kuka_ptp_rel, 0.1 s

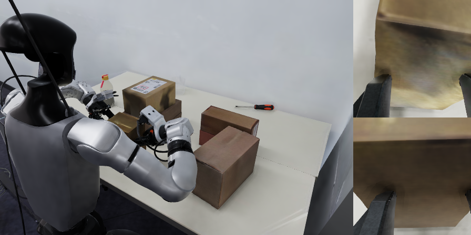R joints -28 -52 18 -19 30 29 67, 231 -51 123, -3 87 -49, 100 4 1, 42. L joints -42 71 -34 -16 -53 33 -60, 229 71 126, -8 -84 -54, -97 -6 23, 43. Camera -273 -499 595, 73 46 -51, 53 -85 1

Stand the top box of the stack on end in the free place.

R: PTP_REL {A1 0.40, A2 0.32, A3 0.36, A4 0.52, A5 -0.60, A6 -0.87, A7 -0.09}
R: GRIP(42.3)
L: PTP_REL {A1 0.31, A2 -0.46, A3 -0.35, A4 0.55, A5 0.66, A6 -0.69, A7 -0.29}
L: GRIP(41.7)
